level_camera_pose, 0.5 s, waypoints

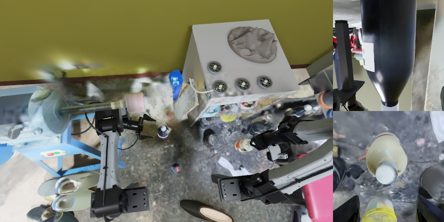R 506 802 104, -2 100 -1, -92 -2 -40, 56. L -52 883 186, 97 22 -14, 14 1 99, 97. Camera 1006, 3 95 32, 100 -3 0
R626701276498600499408498460056 L487721296597522486514501599097

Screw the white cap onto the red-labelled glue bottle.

R626699275498600499409498459056 L487721297596522485515501599098
